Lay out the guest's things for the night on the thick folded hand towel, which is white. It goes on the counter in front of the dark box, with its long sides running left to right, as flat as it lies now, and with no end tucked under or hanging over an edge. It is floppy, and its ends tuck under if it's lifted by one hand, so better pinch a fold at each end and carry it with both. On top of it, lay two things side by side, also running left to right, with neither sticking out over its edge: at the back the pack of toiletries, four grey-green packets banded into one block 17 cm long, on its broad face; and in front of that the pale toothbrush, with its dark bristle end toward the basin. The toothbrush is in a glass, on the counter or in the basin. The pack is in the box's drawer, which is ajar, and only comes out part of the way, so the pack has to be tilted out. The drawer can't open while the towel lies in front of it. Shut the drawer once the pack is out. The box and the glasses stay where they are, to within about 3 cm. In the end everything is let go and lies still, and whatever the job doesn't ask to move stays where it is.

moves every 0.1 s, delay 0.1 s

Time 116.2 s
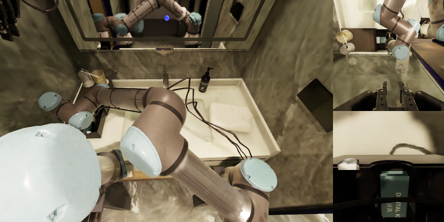C553 R389684363499597526400500495064 L390552356463593498504500400024

R500497499
R500497500500500500460
R500497500500500500460
R500497500500500500460
R500497500500500500460
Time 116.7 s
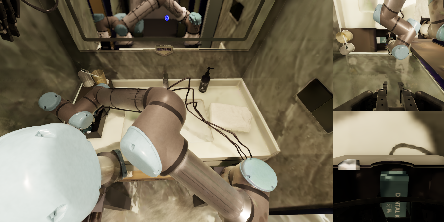C553 R389684363499597525400500494048 L390552356463593498504500400024

R499497500
R499497500
R499497500
R499497500
R499497500
R499498500
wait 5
R501490499493500500490
R501481498486500499490
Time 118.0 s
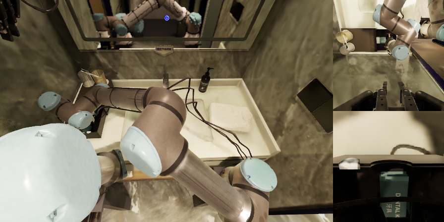C553 R389683363499597525400500494048 L390552356463593498504500400024

R501472498479500499490
R502467498474500498490
R501463498472500498490
R502464498470500498490
R503466484476500498490
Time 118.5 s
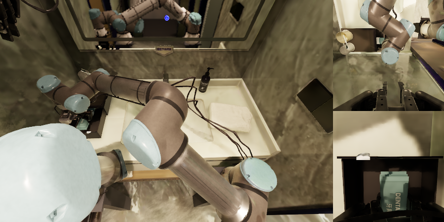C553 R389675362500600505400500494048 L390552356463593498504500400024

R504467471481500499490
R504468459487500499490
R504468451490500499490
R502464459499500500490
R502464468507500500490
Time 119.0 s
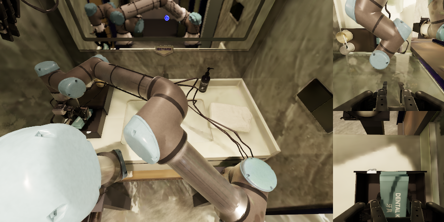C553 R389664354501599486400500494048 L390552356463593498504500400024

R502464478514500501490
R502463486518500501490
R501472491515500501490
R501481495511500501490
R501490497506500500490
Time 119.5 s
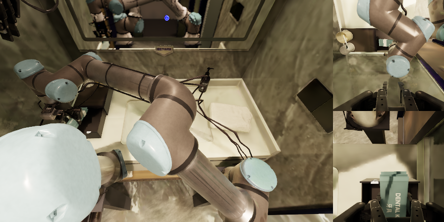C553 R390654347500600497400500494048 L390552356463593498504500400024

R500496499503500500490
hold
hold
hold
hold
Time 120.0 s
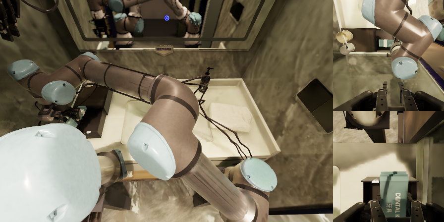C553 R390652346500600501400500494048 L390552356463593498504500400024

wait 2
R501501506501495501490
R502502512501490501490
R503503517502485502490
R503502517502486502490
R503502519502485502490
R503502520502483502490
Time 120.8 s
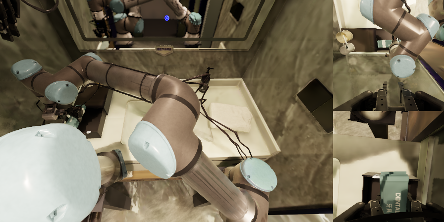C553 R390653349498600503401499483048 L390552356463593498504500400024

R503502523502482502490
R503502519502485502490
R503502520502484502490
R503502521502483502490
R504502522502481503490
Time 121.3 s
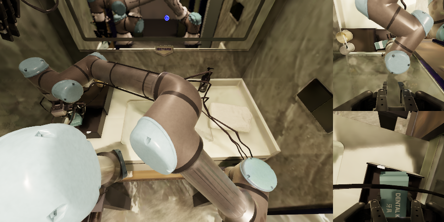C553 R391653355496600504405498468048 L390552356463593498504500400024

R503502519502485502490
R503502519502484502490
R503502520502483502490
R503502522502482503490
R503502519501485502490
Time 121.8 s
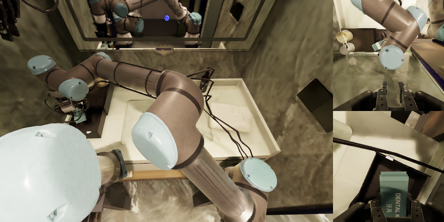C553 R392654360493600506413497452048 L390552356463593498504500400024

R503502520502484503490
R503502520502483502490
R503502522502482503490
R503501518502485502490
R503502519502484502490
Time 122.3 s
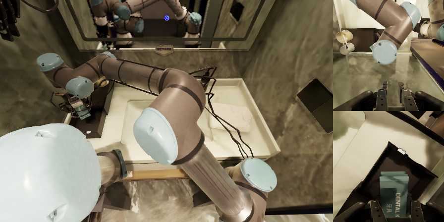C553 R393655366489599506423496437048 L390552356463593498504500400024

R503502520502483502490
R503502522502481503490
R503502519501485502490
R503502520502484502490
R503502520502483502490
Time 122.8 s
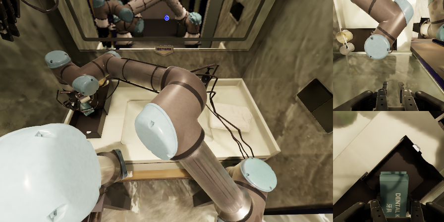C553 R393656372486599506435495424048 L390552356463593498504500400024

R503503522502482503490
R503503518501485502490
R503504519501484502490
R503505520502483502490
R503506522502481502490
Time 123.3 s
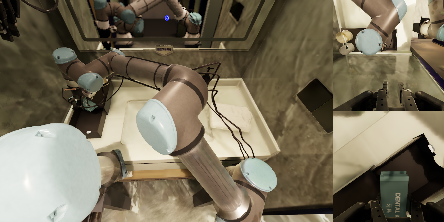C553 R394656378483598505449495414048 L390552356463593498504500400024

R503506519502485502490
R503506519502484502490
R503506519501484502490
R503506519501484502490
R503505519501485502490
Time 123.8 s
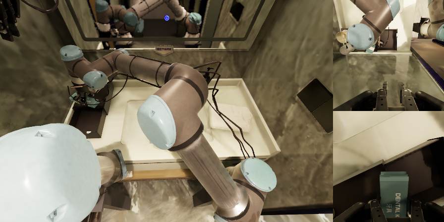C553 R395657383480598504465496407048 L390552356463593498504500400024

R502504518501485502490
R502504517502486502490
R502504516502487502490
R502504515501488501490
R502504513501490501490
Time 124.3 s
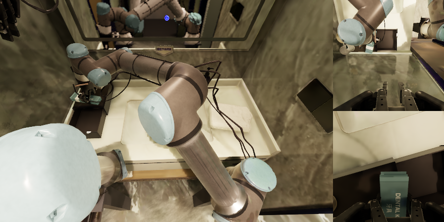C553 R396657388477597502479497402048 L390552356463593498504500400024

R502504512501491501490
R502504510501492501490
R501503509500493501490
R501503509500493501490
R501503508500494501490
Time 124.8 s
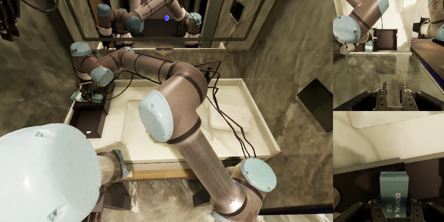C553 R396658392476597501489499401048 L390552356463593498504500400024

R501503508500494500490
R501503507500495500490
R501503507500495500490
R501503506500496500490
R501503506500496501490
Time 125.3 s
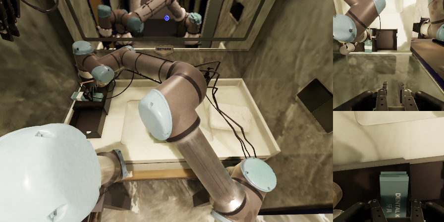C553 R396658393475597500495499400048 L390552356463593498504500400024

R501503505500496501490
R501503505500496501490
R501503505501496500490
R501503505500497500490
R501503505500497500490
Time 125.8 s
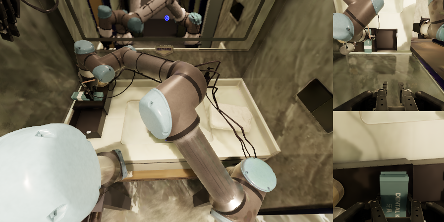C553 R396658395475597500499499400048 L390552356463593498504500400024

R501503505500497500490
R501503505500497500490
R501503505500496500490
R501503504
R501502503
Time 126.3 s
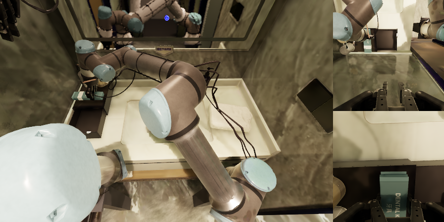C553 R397658396475597499502500400048 L390552356463593498504500400024

R501502502
R501502502
R501502502
R501502501
R500502501
